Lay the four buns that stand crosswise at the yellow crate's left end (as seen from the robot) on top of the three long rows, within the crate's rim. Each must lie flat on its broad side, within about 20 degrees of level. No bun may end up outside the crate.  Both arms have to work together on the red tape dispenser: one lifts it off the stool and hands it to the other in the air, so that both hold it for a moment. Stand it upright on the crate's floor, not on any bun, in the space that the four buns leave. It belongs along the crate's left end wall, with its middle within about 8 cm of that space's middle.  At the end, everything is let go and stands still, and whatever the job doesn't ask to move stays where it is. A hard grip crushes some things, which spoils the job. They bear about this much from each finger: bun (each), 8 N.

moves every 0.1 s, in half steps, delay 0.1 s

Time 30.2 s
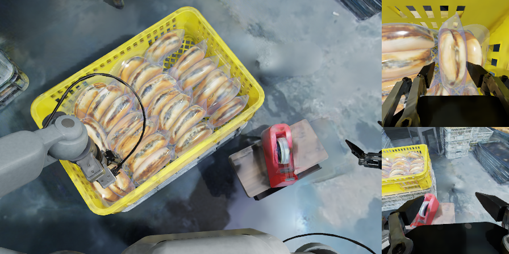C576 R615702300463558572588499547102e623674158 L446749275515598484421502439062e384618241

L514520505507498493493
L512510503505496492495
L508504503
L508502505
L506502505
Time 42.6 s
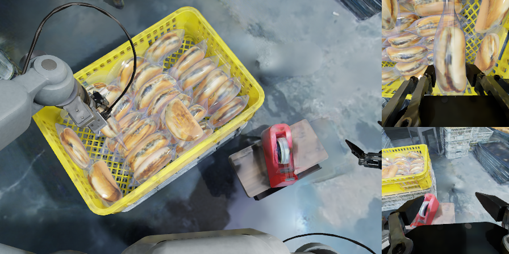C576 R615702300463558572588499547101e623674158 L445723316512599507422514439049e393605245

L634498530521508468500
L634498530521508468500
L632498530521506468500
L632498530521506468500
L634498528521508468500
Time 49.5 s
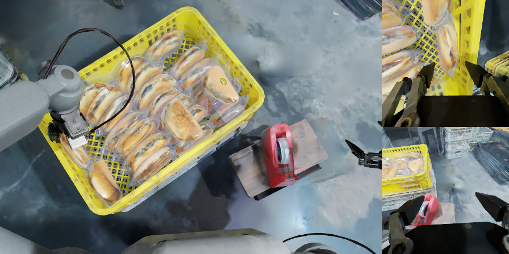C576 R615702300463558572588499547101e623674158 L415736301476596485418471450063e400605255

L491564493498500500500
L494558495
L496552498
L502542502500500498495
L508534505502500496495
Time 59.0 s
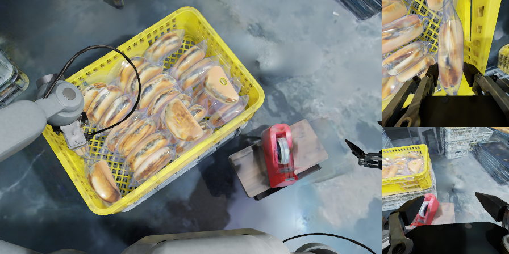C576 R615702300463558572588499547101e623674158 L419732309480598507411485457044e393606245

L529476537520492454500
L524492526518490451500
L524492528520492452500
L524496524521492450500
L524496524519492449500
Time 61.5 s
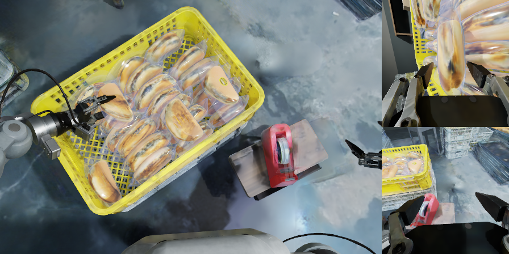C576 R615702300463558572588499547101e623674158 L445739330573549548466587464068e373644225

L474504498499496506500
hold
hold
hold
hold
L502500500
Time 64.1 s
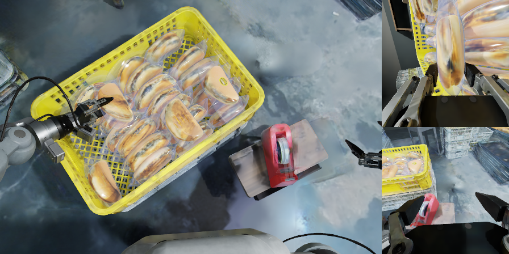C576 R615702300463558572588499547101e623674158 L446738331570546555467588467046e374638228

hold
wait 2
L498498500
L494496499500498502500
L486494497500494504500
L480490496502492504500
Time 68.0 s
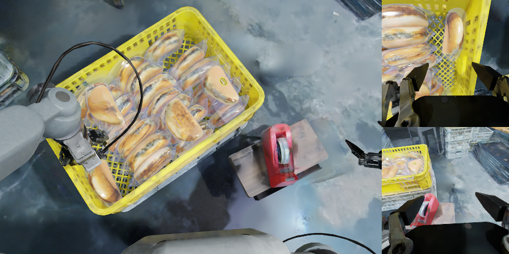C576 R615702300463558572588499547101e623674158 L436725284493599486419486443087e411585240

L523528440478508524500e559510581
L515518461486506517500e533514553
L512512473491504509500
L505504488495502506500
L501502494
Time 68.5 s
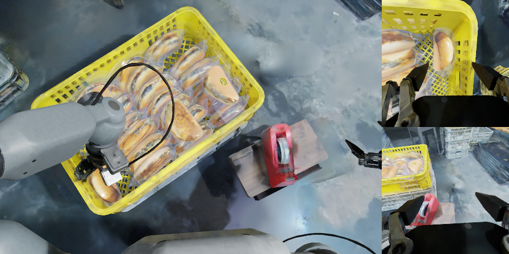C576 R615702300463558572588499547101e623674158 L441730273476593473420465450087e424586256

hold
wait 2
L496512500
L496524498
L493550493
L489572491
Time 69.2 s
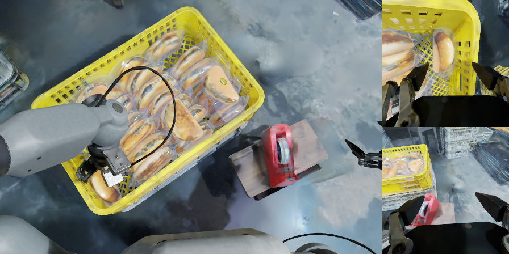C576 R615702300463558572588499547101e623674158 L440734273476593473420465451087e425588260

L487582487e477564558
L487582489e473570556
L495570492
L496556496
L496540498
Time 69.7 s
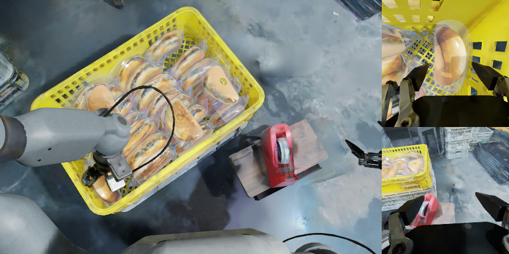C576 R615702300463558572588499547101e623674158 L438752271476593472420464451087e422601272

L496530498
L496520500
L496516502e489518507
L500512504e490514503
L502508502
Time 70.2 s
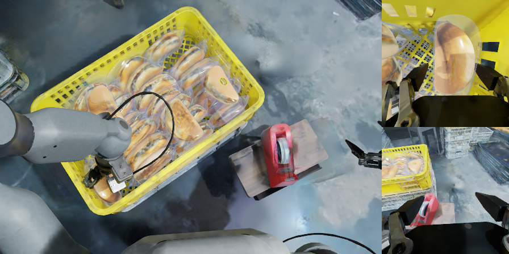C576 R615702300463558572588499547101e623674158 L437758270475593472421464451087e422606276

L502504502500502500495
L502502504500502500495
L502500504500500498495
L502500502500500498495
L500500502502500500495
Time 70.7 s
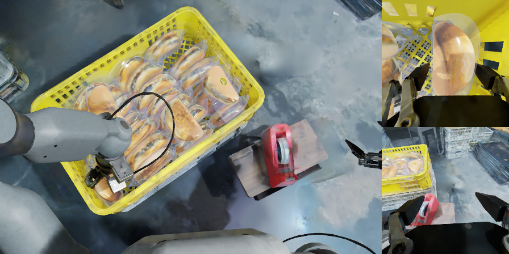C576 R615702300463558572588499547101e623674158 L437759270475593472420464451082e421607277

L500500502500500500495
L500500500500500500495
L500500500500500500495
L500500500500500500495
L500500500500500500495
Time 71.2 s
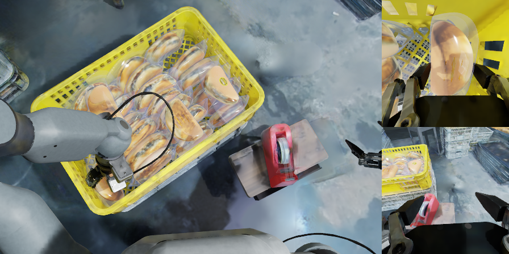C576 R615702300463558572588499547101e623674158 L437759270475593472420464451076e421607277

L500500500500500500495
L500500500500500500495
L500500500500500500508
hold
hold
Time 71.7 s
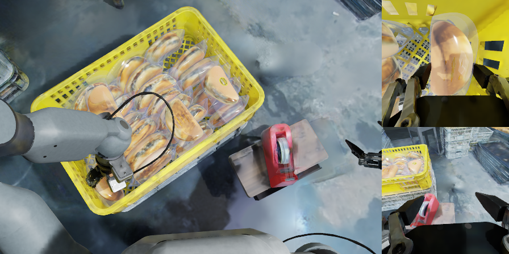C576 R615702300463558572588499547101e623674158 L437759270475593472420464451074e421607277

hold
L502492500
L502486502
L505456507
L509432509
L522400520505500492500
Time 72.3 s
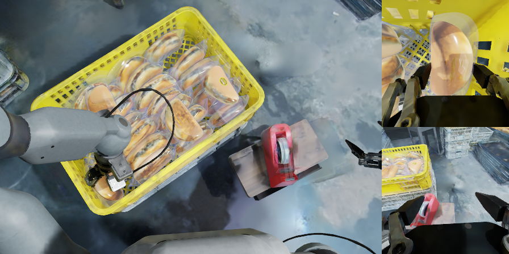C576 R615702300463558572588499547101e623674158 L438753271475593472421464451074e419604272

L530382523507500487500e439440392
L538406529519498470500e397472368
L548442530526498454500
L542468522526496450500
L540480522526496450500
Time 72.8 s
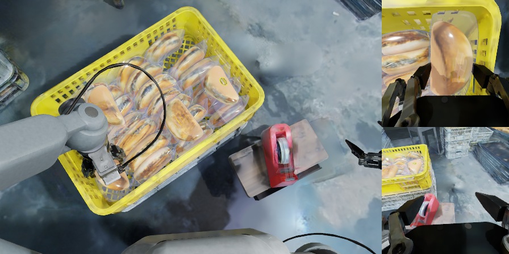C576 R615702300463558572588499547101e623674158 L447732278500599485415492447074e401598244

L539488517526494450500e383606365
L538490519526496450500e392642362
L548500520525496448500
L554508525525496448500
L551536517515496467500e471604465
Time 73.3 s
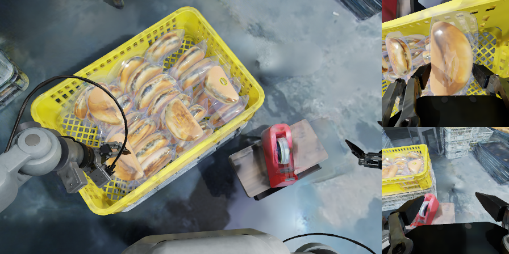C576 R615702300463558572588499547101e623674158 L458730285544589510425542449074e376625214

L539560509505498488500
L524550502
L510528501
L500514504
L496510500
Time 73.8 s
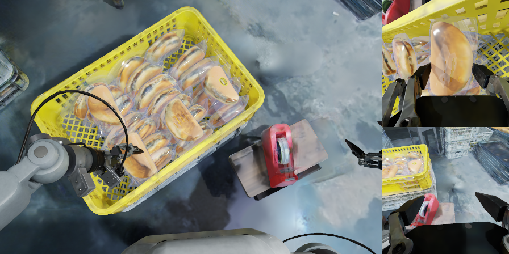C576 R615702300463558572588499547101e623674158 L465740287553584515430552451074e372645210

L496506502500498500514e500508498
L496504502500498500512
L498502500500500502508
hold
Le500506498
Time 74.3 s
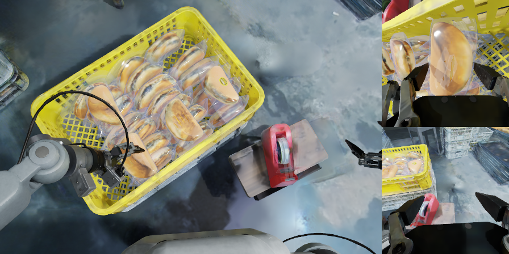C576 R615702300463558572588499547101e623674158 L465741287552584515430552451086e372645211

Le498510496
hold
L500500500500500500506
L500500500500500500506
L500500500500500500505
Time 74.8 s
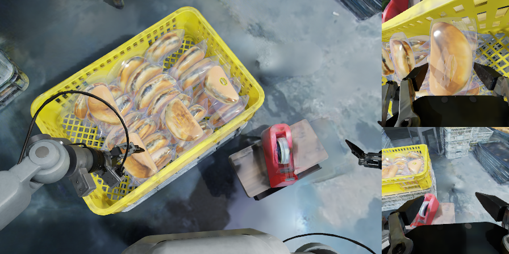C576 R615702300463558572588499547101e623674158 L465741287552584515430552450088e372646211

hold
hold
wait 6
R496504502498502500500 L494492497
R492510503 L490484497
R477522508494504497500e510460499 L490456499e513630439
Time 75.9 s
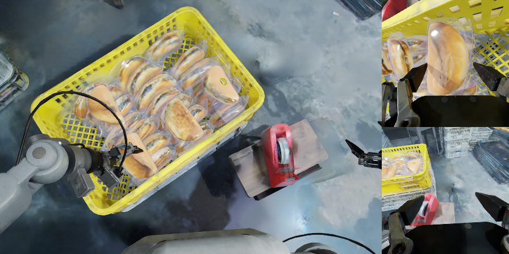C576 R615703300464559572589499546101e623674159 L463741286551585514430551450091e372651208

R471532511488508497500e518448502 L480432500e517588449
R455548512482510494500 L490400505510506501500
R448554516480512494500 L505378510516512505500
R436554518482512496500e549426540 L532398519529526511500
R438562515478512494500 L552428527539536513500
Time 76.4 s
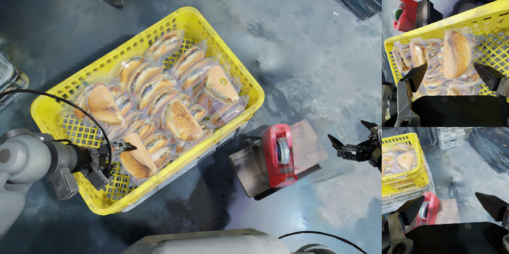C576 R607713304474568569594501535101e629665163 L462720286551584517426553458091e373665201

R441568511476512494500 L563448516537544515500
R440562515478512494500 L559456513535544515500
R440564515478514494500e562466618 L555462513531548515500e507400555
R440564515478512494500e557482633 L553464513527550514500
R443564507480512494500 L551466515523550514500
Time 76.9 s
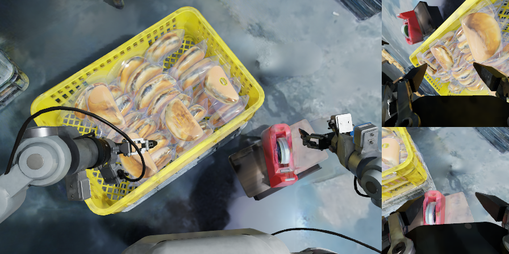C576 R594728310486581558598502521101e644651186 L477706292549584524413549508091e373640214

R446562501482512494500 L547468514523550514500
R451558482486508497500 L543468516521550514500e523442558
R461552468490504497500 L543470514519550514500
R471544459494502499500 L543470518519552514500
R478534458 L537472515519552514500e578362525
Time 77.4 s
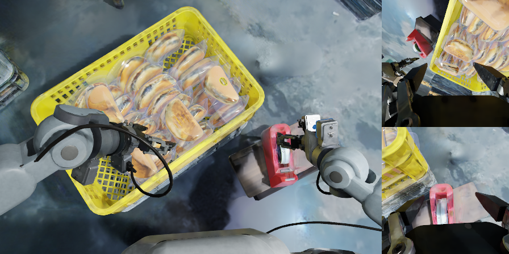C576 R583742308494587549599500512101e650651209 L489698295549585518424532556091e380619228

R485526463 L528472519519548516505
R487520467 L532470519519548514505
R492512477e499512490 L539470517517550514505e555446539
R495508486e499514490 L539472515515548513500e557452539
R496502496 L535474517515540511500
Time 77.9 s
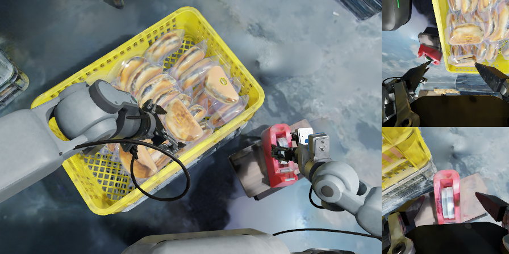C576 R580747300494587548599500512101e650650209 L498692298544589510456512589097e396597236

L531476515511532509500
L523484510508522505500
L515488509506514503500e541460492
L506494503502506500500e533462485
L498496504
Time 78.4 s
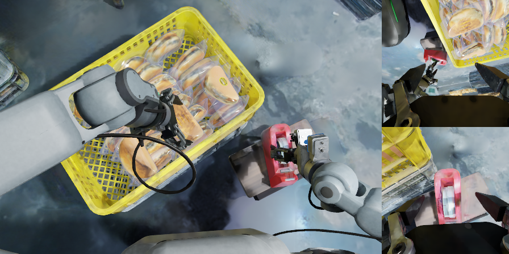C576 R580748300494587548599500512101e650651208 L504688300541591508477502597097e404591241

hold
hold
hold
R500512496504500500500
R499522492506500501500
R496554474508500501500
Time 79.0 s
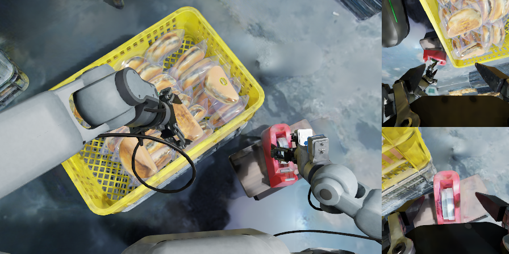C576 R580748300494586551599500512101e650651208 L504688301541591508476502597097e406589240

R495572467514498501500
R498584456e504506526
R504582458e503512538
R506556482
R507536493
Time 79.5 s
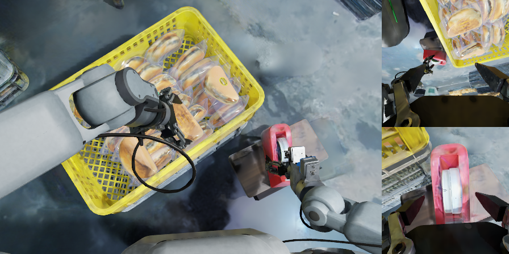C576 R579762295493582557599500513101e651651213 L504687301541591508476502597097e406589240

R506520501
R504514498
R504510498500500500460
R502506498500500500460
R502504496498500500460
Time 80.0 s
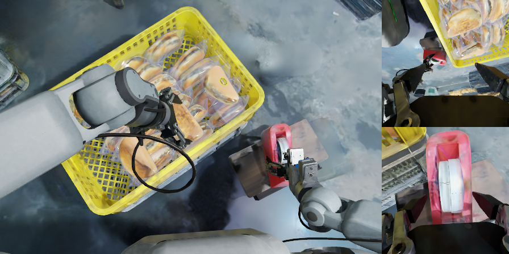C576 R580767294493582557599500512084e651651219 L504687301541591508476502597097e406589240

R498504496498500500460
R498504498498500500460
R498504498500500500460
R498502496
R498502496
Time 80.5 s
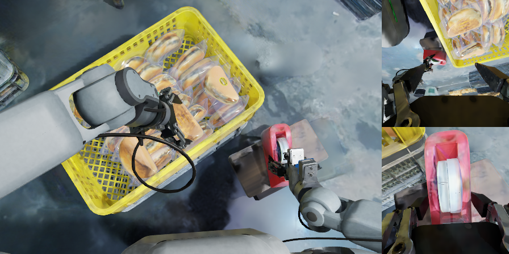C576 R580767294494582557599499512077e651651220 L504687301541591508476502597097e406589240

R498502498
R498502498
R498502498
R498502498
R498502498
R498502498
R498494498
R498484500
R498456504498496502490
R495428516502494502490
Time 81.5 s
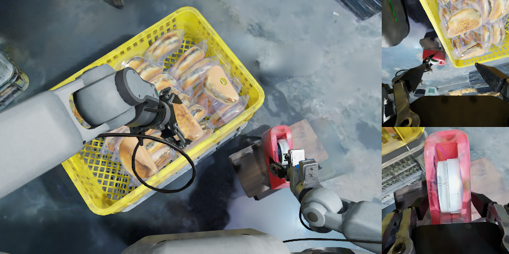C576 R581767292493584554599499513077e650651214 L504687301541591508476502597097e406589240

R501402536508476505490
R506392543510458505490e461504348
R530396545512452503490e464496388
R536404547512450501490
R539414540508448499490
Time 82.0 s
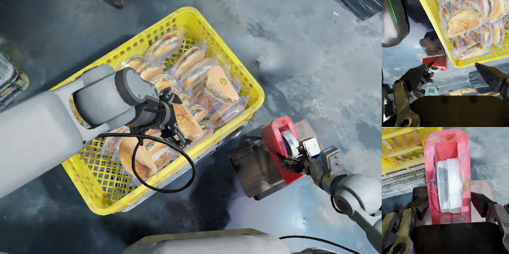C576 R581747296472582550589503545077e645651187 L504687301541591508476502597097e406589240

R539416540508450501490
R537416539508448501490
R535416541508448501490
R519418538508448503490
R507420537508448503490
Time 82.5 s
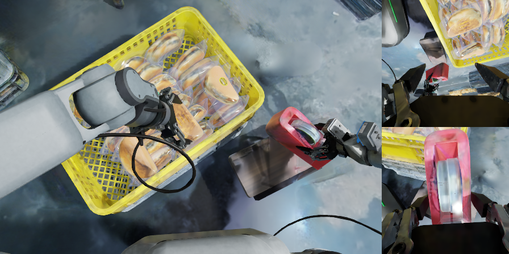C576 R587728301450580532557503582077e646649192 L504687301541591508476502597097e406589240

R467428531506448501490e522520588
R435434528506448501490e519520602
R394454517506456501490
R377476507504468498490
R364484498504470498490
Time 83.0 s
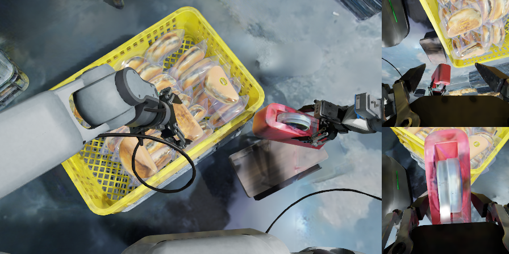C576 R573716305441580510518502598077e650652215 L504687301541591508476502597097e406589240

R358482496504470500490
R362484496504470498490
R362486496502470498490
R366484496502472498490
R370484499502472498490
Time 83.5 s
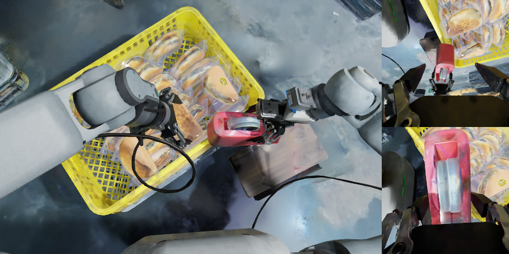C576 R539716303443582495493502600077e647651244 L504687301541591508476502597097e406589240

R393484503504478500490
R411484504504482502490e452472586
R443486507502490500490e465468555
R463488507502494500490
R483490511
